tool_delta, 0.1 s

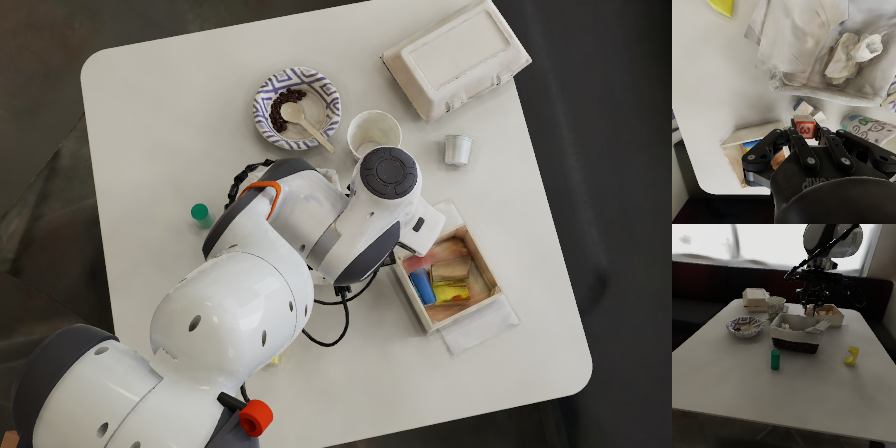R 63 1225 290, 0 100 2, -22 -2 98, 31. Camera 1311, 0 97 24, 100 0 0

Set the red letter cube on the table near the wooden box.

R517444477503501487485
